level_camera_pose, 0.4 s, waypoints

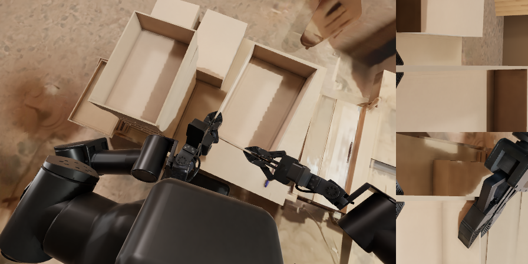R 172 628 54, -67 58 46, 46 -16 87, 6. L 69 637 184, 47 47 74, 87 -10 -49, 6. Camera 951, 0 98 19, 100 0 0
R543657263433558546546484587006 L517659296547547574587490451006

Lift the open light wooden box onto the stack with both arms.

R526624276437557553555485582000 L503626311553549569582492443000
